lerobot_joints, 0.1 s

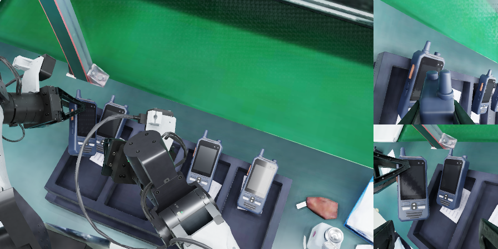R joints 54 106 92 -21 -1 43, 316 231 224, 46 67 -58, 37 -74 -56, 75. L joints 42 110 99 -71 47 17, 372 375 182, 55 -49 -68, 14 -74 65, 25. Camera 85 31 949, 39 14 -91, 34 -94 0
{"right_j1.pos": 53.8, "right_j2.pos": 106.1, "right_j3.pos": 91.6, "right_j4.pos": -20.9, "right_j5.pos": -1.2, "right_j6.pos": 42.6, "right_grip.pos": 77, "left_j1.pos": 41.6, "left_j2.pos": 110.2, "left_j3.pos": 98.8, "left_j4.pos": -71.1, "left_j5.pos": 46.8, "left_j6.pos": 17.4, "left_grip.pos": 26}

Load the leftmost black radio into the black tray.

{"right_j1.pos": 54.6, "right_j2.pos": 110.0, "right_j3.pos": 91.3, "right_j4.pos": -17.6, "right_j5.pos": -6.0, "right_j6.pos": 42.4, "right_grip.pos": 77, "left_j1.pos": 38.9, "left_j2.pos": 106.9, "left_j3.pos": 93.9, "left_j4.pos": -68.5, "left_j5.pos": 56.7, "left_j6.pos": 12.6, "left_grip.pos": 6}
